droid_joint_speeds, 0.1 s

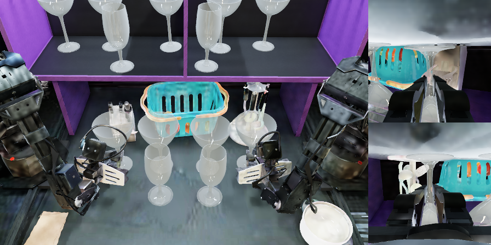R joints 40 27 40 -59 90 160, 6 -195 64, 96 20 -19, -21 98 -2, 8. L joints -45 25 45 62 87 -161, 0 196 62, 92 -34 -19, 35 94 1, 4. Camera -635 2 745, 75 0 -66, 1 -100 1

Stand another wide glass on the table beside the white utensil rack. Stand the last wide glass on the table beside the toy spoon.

[0.00, 0.06, -0.01, 0.00, -0.01, 0.07, 1.00, 0.01, 0.06, 0.01, 0.02, -0.03, -0.08, 1.00]
